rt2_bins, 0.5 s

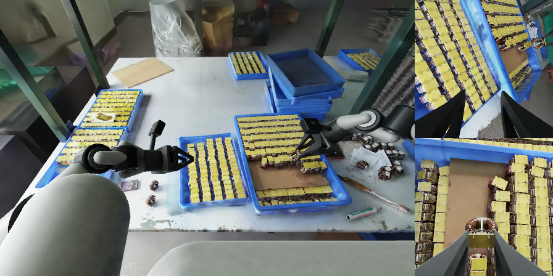R 481 -219 160, 5 57 -82, 99 10 12, 24. L 444 133 169, 40 -77 -49, -37 -63 69, 37. Base. Camera 64 64 643, 71 1 -71, 0 -100 -1

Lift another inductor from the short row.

0 124 146 149 198 119 128 206 121 68 139 62 137 130 148 128 128 128
